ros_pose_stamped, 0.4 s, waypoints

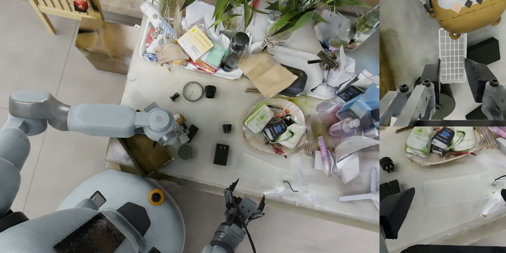R 412 -216 140, 79 12 -59, 16 -99 2, 98. L 384 76 26, 13 -17 -98, 97 -20 16, 30. Camera 324 -27 1220, 9 9 -99, 69 -73 -1
right_pose: {position: {x: 0.4120, y: -0.2159, z: 0.1400}, orientation: {x: -0.890, y: -0.077, z: -0.449, w: 0.028}}
right_gripper: {position: 0.0984}
left_pose: {position: {x: 0.3839, y: 0.0761, z: 0.0256}, orientation: {x: 0.773, y: 0.625, z: -0.001, w: 0.107}}
left_gripper: {position: 0.0297}

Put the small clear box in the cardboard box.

left_pose: {position: {x: 0.3678, y: 0.0890, z: 0.0962}, orientation: {x: 0.773, y: 0.625, z: 0.000, w: 0.109}}
left_gripper: {position: 0.0000}
